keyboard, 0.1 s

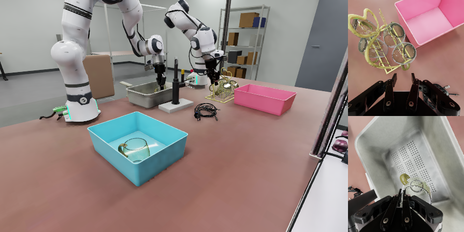R -82 338 1242, 11 97 -23, -44 25 86, 8. L 279 287 1214, 28 96 7, 30 -2 -95, 46. Camera 429, 0 40 91, 100 -1 0

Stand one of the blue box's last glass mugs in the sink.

R> z35
